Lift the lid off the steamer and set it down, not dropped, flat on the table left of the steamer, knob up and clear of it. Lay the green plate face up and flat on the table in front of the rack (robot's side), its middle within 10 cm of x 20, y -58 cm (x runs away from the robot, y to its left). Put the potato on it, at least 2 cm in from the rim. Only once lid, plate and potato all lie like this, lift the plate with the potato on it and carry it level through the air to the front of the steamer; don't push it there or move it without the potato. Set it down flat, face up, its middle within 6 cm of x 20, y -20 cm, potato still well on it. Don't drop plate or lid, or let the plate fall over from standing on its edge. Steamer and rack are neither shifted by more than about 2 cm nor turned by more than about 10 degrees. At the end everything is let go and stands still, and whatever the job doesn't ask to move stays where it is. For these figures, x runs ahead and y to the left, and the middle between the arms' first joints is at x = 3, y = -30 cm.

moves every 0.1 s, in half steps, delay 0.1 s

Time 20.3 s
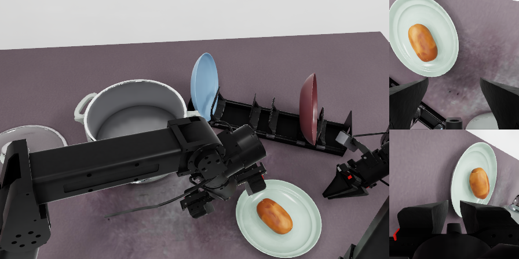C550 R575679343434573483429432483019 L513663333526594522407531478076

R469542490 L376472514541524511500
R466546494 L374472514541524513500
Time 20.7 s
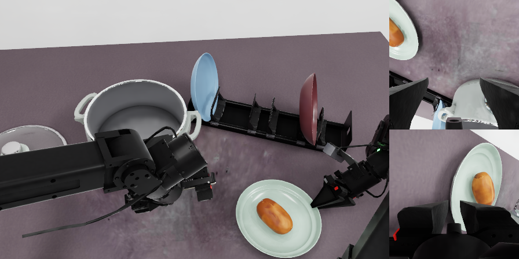C550 R568687340434573482429431483019 L488659334524589540404526499076

R490518503 L374472512539524512500
R498506504 L372470512541524515500
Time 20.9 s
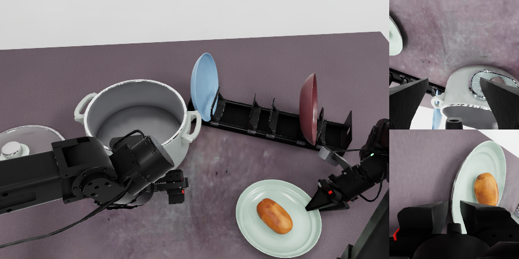C550 R567689340434573482429432483019 L475656334524585548403522509076

R500500502500502498481 L372470512541524515500
R500500502500502498480 L372470510539524514500
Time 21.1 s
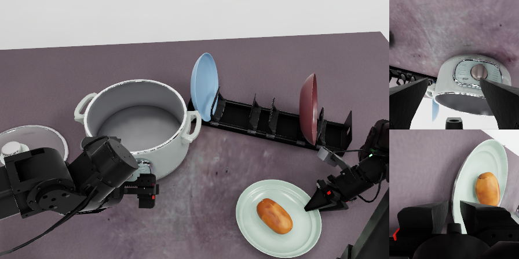C550 R567689340434573482429432483008 L462654335524580556403517518076

R500500502500500498492 L382472509537524514500
L393474506535524514500
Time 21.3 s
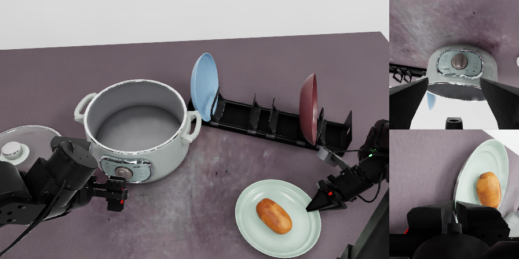C550 R567689340435574483428432483004 L450652336523574563403510524076

L425480504527522511500
L452484501519518508500
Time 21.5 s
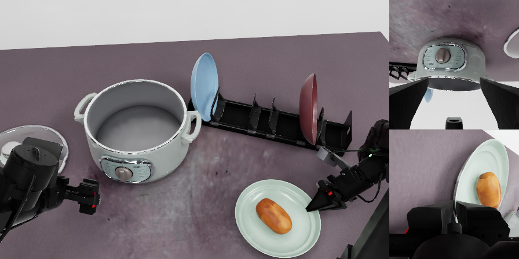C550 R567689341435574483428432483004 L440650336524569568404504529076

L484490500510514503500
L500490502506508499500
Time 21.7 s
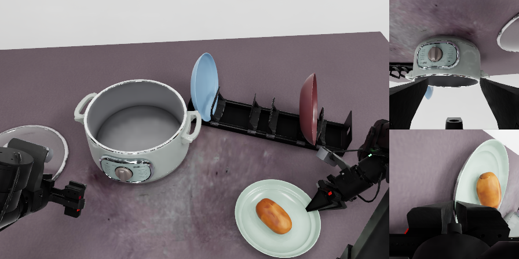C550 R567689341435574482428432483004 L437650336524568569405501533076

L508494501504506496500
L506492503504504496500
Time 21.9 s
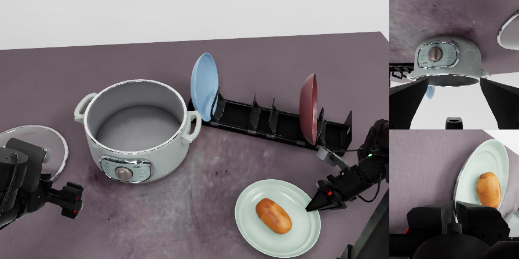C550 R567689341435574482428433483004 L438650336526568569406501534076

L506492503504502496500
L506490503504502496500
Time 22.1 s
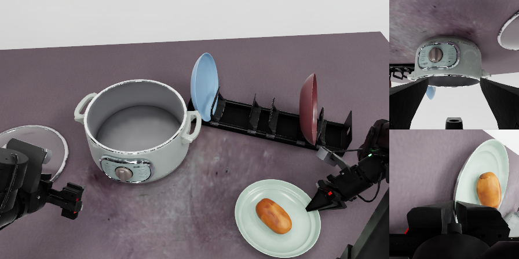C550 R567689341435574482428433483004 L438650336526568569406501535076

L504492502
L502496502
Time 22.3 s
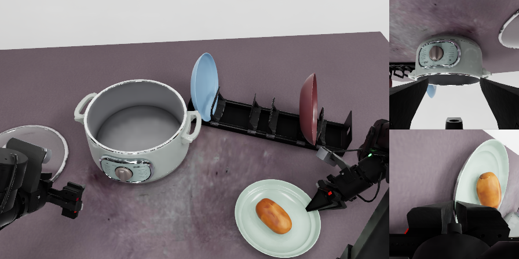C550 R567689341435574482428433483004 L438649336527567569406501535076

hold
hold
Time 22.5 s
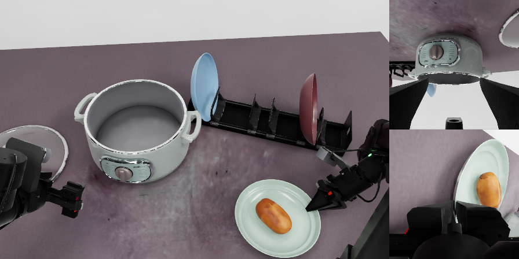C550 R567689341435574482428433483004 L438649336527566570406501535076

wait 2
R500488500
R500476500
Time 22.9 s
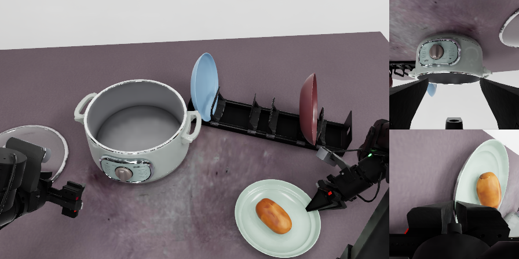C550 R567689341435574482428433483004 L438649336527566570406501535076

R496456498
R487440494497502506497
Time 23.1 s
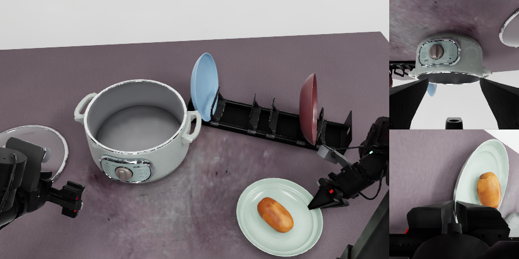C550 R568687341438577483426436481004 L438649336527566570406501535076

R471432491495504509497
R457434489495502509497
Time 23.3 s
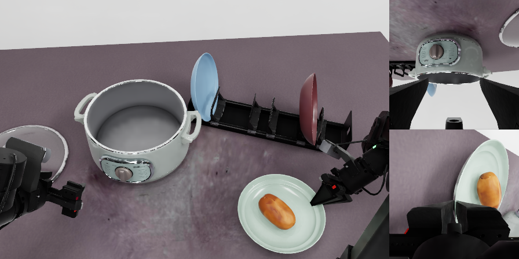C550 R568681341438577483425436481004 L438649336527566570406501535076

R431448486497504510497
R411460488497504512497
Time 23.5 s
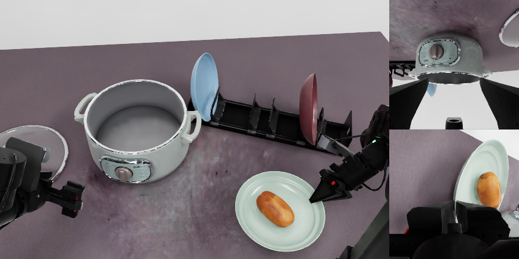C550 R564677340439577482425437480004 L438649336527566570406501535076

R395476488497506512497
R390486490499508512497
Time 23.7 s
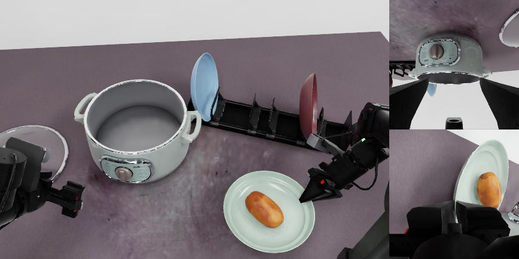C550 R555675338439577480425436481004 L438649336527566570406501535076

R390488492499508512497
R388488494499508512497
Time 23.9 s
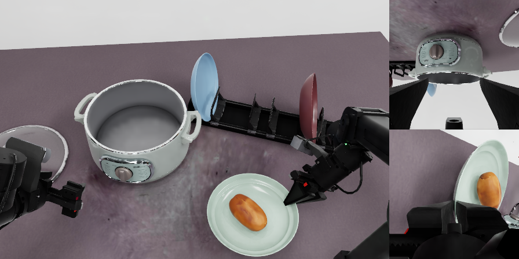C550 R546675336440577480425437481004 L438649336527566570406501535076

R386488495501508512497
R386486495500508514497
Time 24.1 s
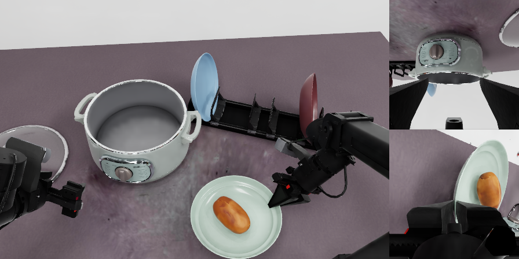C550 R539676335440578480424437481004 L438649336527566570406501535076

R386484495500506514497
R386484497500506514497
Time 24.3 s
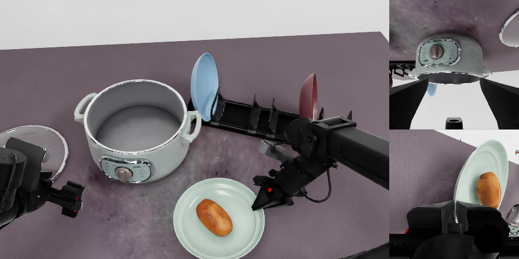C550 R527676333440578481424437482004 L438649336527566570406501535076

R386484497500504514497
R388488498503504512497
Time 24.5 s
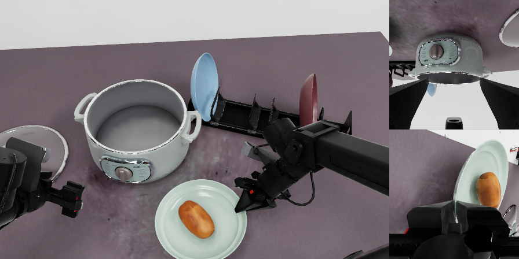C550 R518676332439577480425436483004 L438649336527566570406501535076

R387488500503504510497
R385482503505504513497
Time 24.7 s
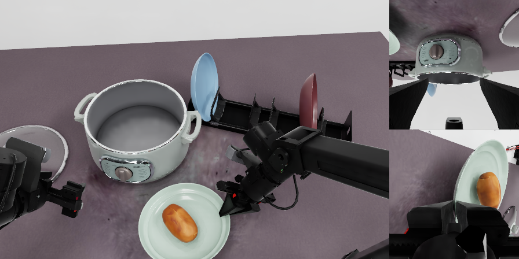C550 R509677330440578480424437484004 L438649336527566570406501535076

R393486506505502513497
R403490505507502513497
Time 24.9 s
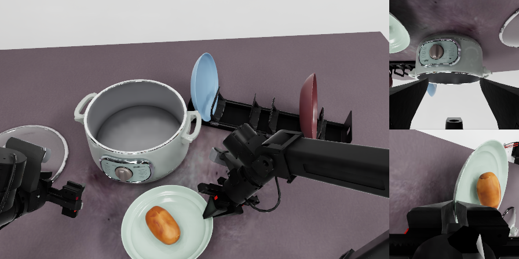C550 R501677329440578480424437485004 L438649336527566570406501535076

R423506507507500513497
R437514509506500515497
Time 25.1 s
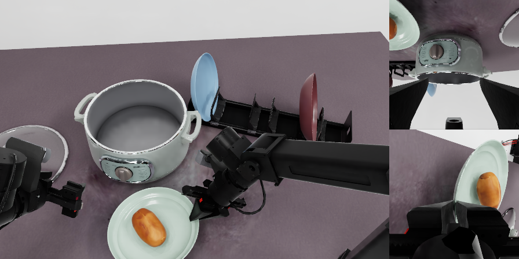C550 R495679328440578480423438485004 L438649336527566570406501535076

R454524513506500515497
R468532513507500513497
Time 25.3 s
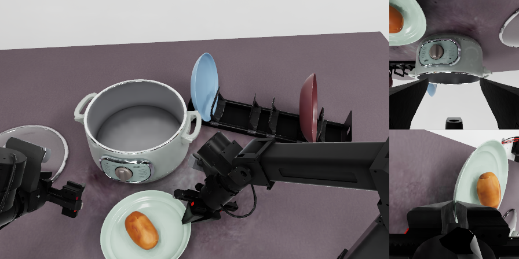C550 R492683328440578481423437486004 L438649336527566570406501535076

R475528511507498513497
R477520511507498513497
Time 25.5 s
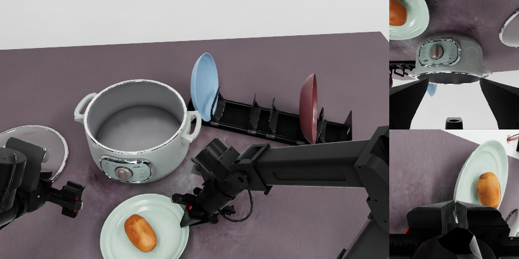C550 R492687328440578481423437487004 L438649336527566570406501535076

R477512511509498513497
R483514510507498511497
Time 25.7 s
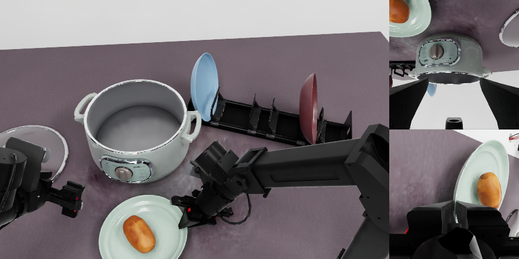C550 R491688329438576481425435486004 L438649336527566570406501535076

R489508509505498507497
R493504509506500505497
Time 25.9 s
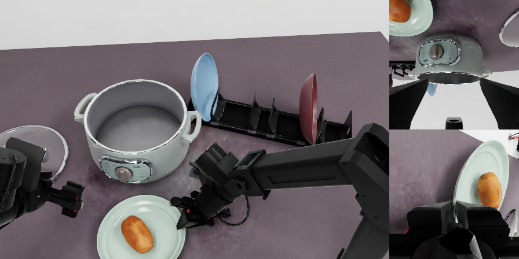C550 R490689329437575481426434485004 L438649336527566570406501535076

R495502508
R495502508
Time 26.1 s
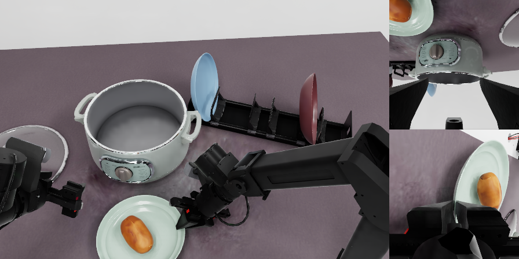C550 R490689329436575481427434485004 L438649336527566570406501535076

R495502508
R495502508
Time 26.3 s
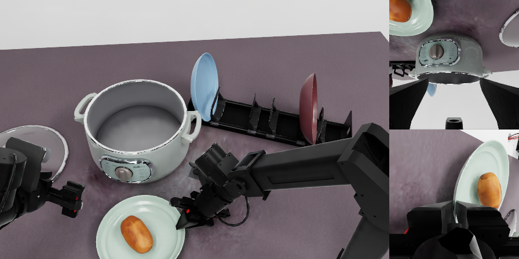C550 R490689329436575481427433485004 L438649336527566570406501535076

R495502508
R495500508
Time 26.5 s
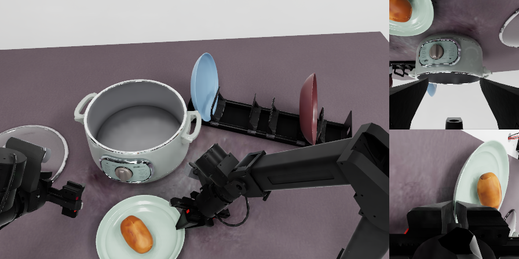C550 R490689329436574481427433484004 L438649336527566570406501535076

R497500506
R500500504
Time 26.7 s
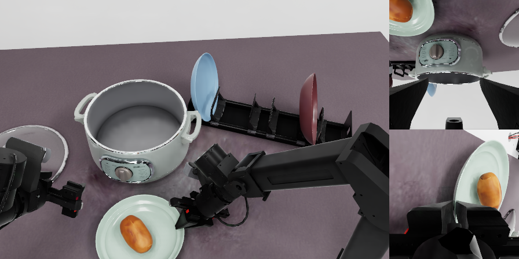C550 R489689329436574482427433484004 L438649336527566570406501535076

hold
hold
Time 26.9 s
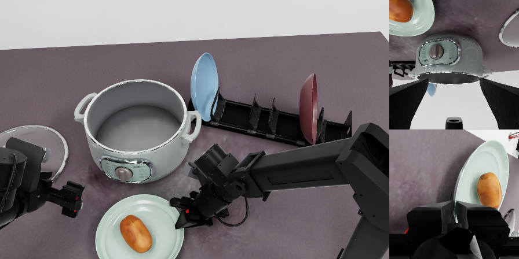C550 R489689329435574482428433483004 L438649336527566570406501535076

hold
R500500502500500500517
R500500502500500500517
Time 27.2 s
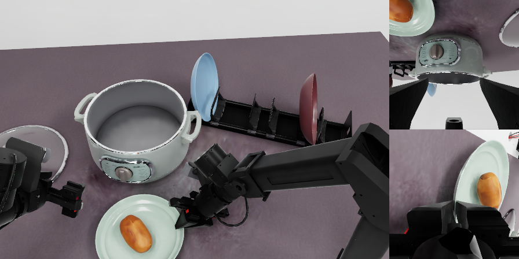C550 R489690329436575483427433483007 L438649336527566570406501535076

R500500500500500500513
hold
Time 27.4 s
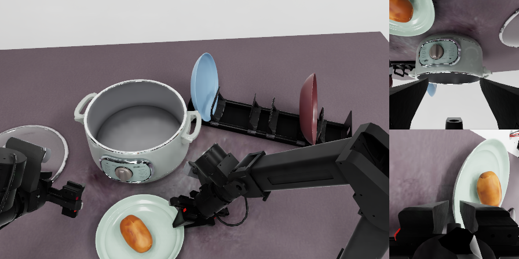C550 R489689330435574483428433483019 L438649336527566570406501535076

hold
hold
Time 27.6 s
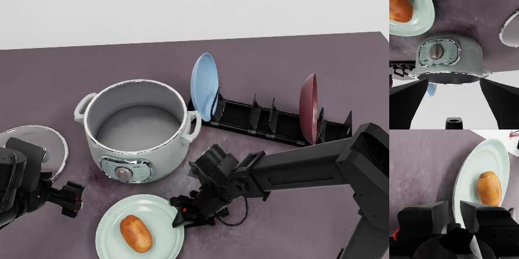C550 R489689330435574483428433483019 L438649336527566570406501535076

hold
R512486501
R526472503
R539450508
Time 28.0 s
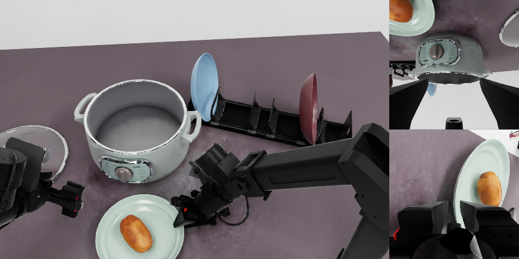C550 R491687330436575484427434484019 L438649336527566570406501535076

R545440507
R544426505498496500514
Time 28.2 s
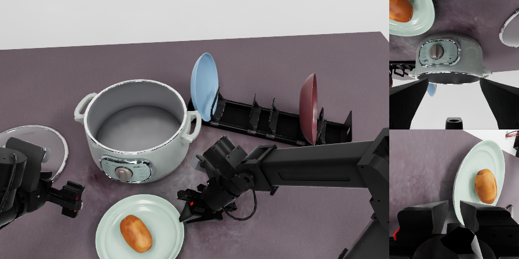C550 R495682332435574484427433484019 L438649336527566570406501535076

R538416502498496500514
R528428499498496500514
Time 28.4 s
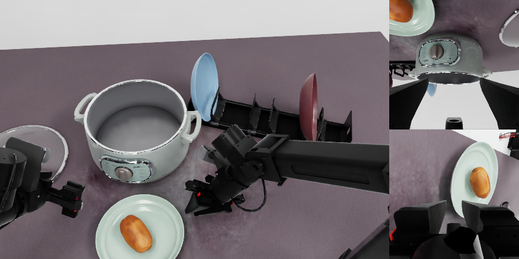C550 R498674333435574484427433484032 L438649336527566570406501535076

R523446494498498500508
R515474494
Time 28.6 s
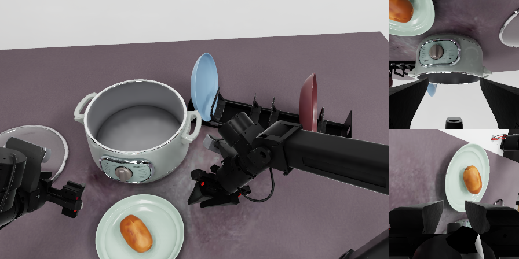C550 R500668333435574484427433484039 L438649336527566570406501535076

R507488495
R500498496
